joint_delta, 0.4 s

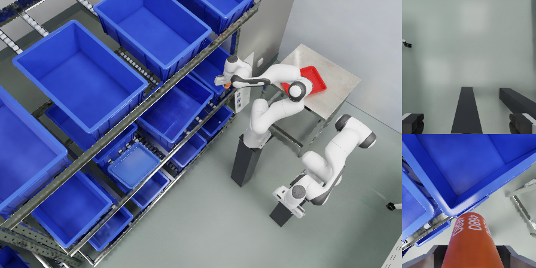R joints -49 -49 -47 -156 -40 116 95, -53 -604 295, -2 -7 -100, -89 45 -1, 43. L joints 1 -38 1 -160 0 119 45, 320 258 297, -4 -2 -100, 3 -100 2, 78. Camera 1054 320 2104, -33 -36 -87, -74 67 1

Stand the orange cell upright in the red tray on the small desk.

R402439472479442468472457
